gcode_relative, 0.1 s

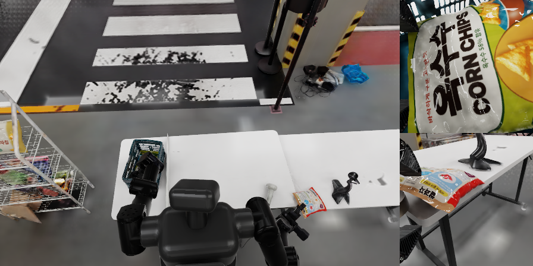R 202 -654 4, 45 -70 -56, -31 46 -83, 71. L 454 374 15, -1 36 -93, -44 -84 -33, 94. Camera -190 -1 1524, 56 -4 -83, -8 -100 -1

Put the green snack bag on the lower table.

T1 G91 G1 X0.1 Y-0.2 Z1.2 A0.0 B0.0 C0.0 S71.6
